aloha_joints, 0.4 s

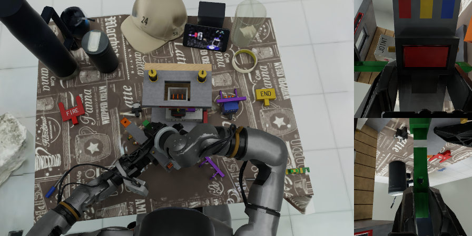R joints -93 -33 54 -11 -40 -45 64, 267 87 201, 47 53 -71, -71 70 6, 14. L joints 9 78 -27 -27 27 -22 22, 225 85 120, 62 -78 -1, -24 -17 -96, 44. Camera 103 1 873, 27 2 -96, 1 -100 -2
[0.149, 1.354, -0.465, -0.468, 0.464, -0.384, 0.390, 0.54, -1.618, -0.583, 0.943, -0.192, -0.703, -0.794, 1.124, 0.17]

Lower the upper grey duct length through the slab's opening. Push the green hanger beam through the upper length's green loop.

[0.149, 1.354, -0.465, -0.468, 0.463, -0.385, 0.390, 0.00, -1.582, -0.584, 0.957, -0.230, -0.748, -0.782, 1.116, 0.12]
